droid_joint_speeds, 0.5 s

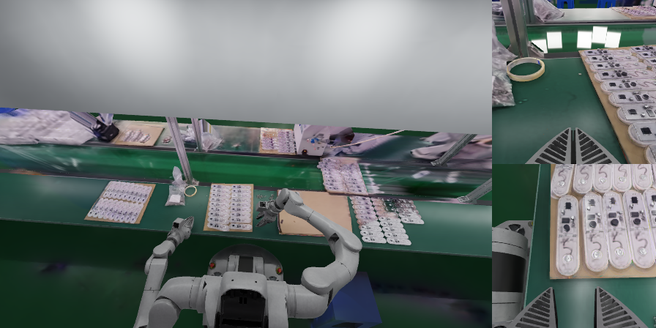R joints -15 -52 -65 -115 13 -52 65, 456 -61 73, -1 40 -91, 100 2 0, 44. L joints 111 20 -28 -135 -24 42 -17, 452 355 60, 83 -14 -54, -16 -99 1, 1. Camera -99 -4 1255, 65 3 -76, 7 -100 2

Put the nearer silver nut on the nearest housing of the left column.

[0.00, 0.00, 0.00, 0.00, 0.00, 0.00, 0.00, 0.63, 0.00, 0.38, 0.07, 0.20, 0.02, -0.29, -0.50, 1.00]
